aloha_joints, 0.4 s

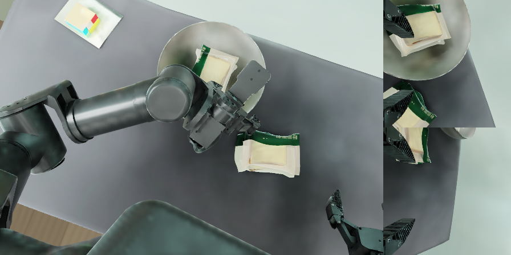R joints 63 -23 -22 -134 -26 17 7, 259 -345 183, 79 12 -60, 16 -99 1, 105. L joints -26 24 -52 -111 91 55 73, 368 -8 159, 44 -17 -88, -38 -92 -1, 100. Camera 155 31 947, 15 5 -99, 34 -94 0
[-0.448, 0.416, -0.912, -1.932, 1.596, 0.957, 1.280, 0.96, 1.100, -0.407, -0.386, -2.343, -0.458, 0.298, 0.123, 1.00]

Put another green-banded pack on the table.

[-0.371, 0.433, -0.823, -1.930, 1.597, 0.817, 1.372, 0.95, 1.100, -0.407, -0.386, -2.343, -0.458, 0.298, 0.123, 1.00]
